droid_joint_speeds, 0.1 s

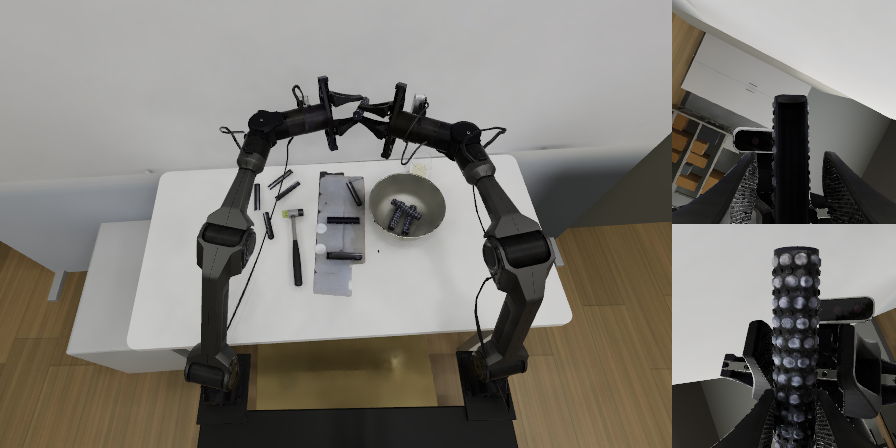R joints 12 112 -102 91 54 20, 487 -33 397, 47 88 -6, -38 14 -92, 20. L joints -14 132 -133 -86 59 -35, 518 -25 383, 30 -95 -2, 43 12 89, 39. Camera -131 38 1007, 49 -1 -87, -3 -100 -1

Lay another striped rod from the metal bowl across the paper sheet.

[0.00, 0.00, 0.00, 0.00, 0.00, 0.00, 0.86, 0.01, 0.06, -0.15, 0.08, 0.04, -0.12, 0.86]
